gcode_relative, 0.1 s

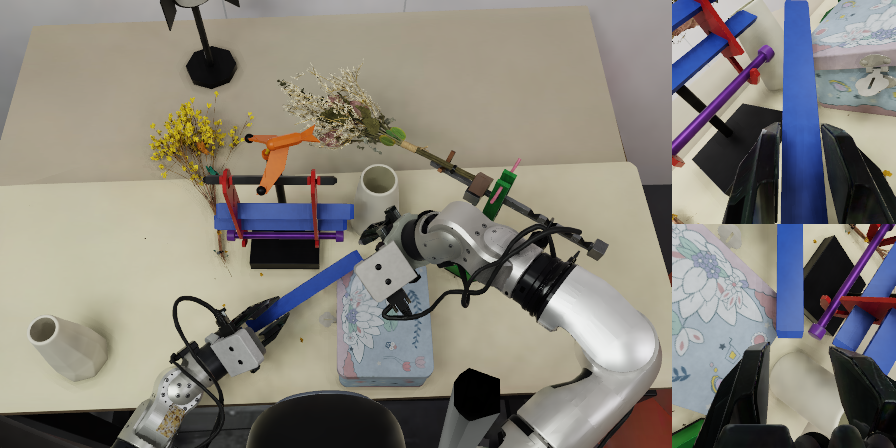R 308 -59 162, 24 49 -84, 69 52 50, 33. L 264 70 79, 65 -75 -16, -71 -51 -48, 21. Camera -9 -3 864, 46 -2 -89, -5 -100 -1

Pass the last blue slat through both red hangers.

T1 G91 G1 X0.0 Y0.0 Z0.0 A0.0 B0.0 C0.0 S33.2
T2 G91 G1 X0.0 Y0.0 Z0.0 A-0.2 B-0.1 C-0.1 S0.0
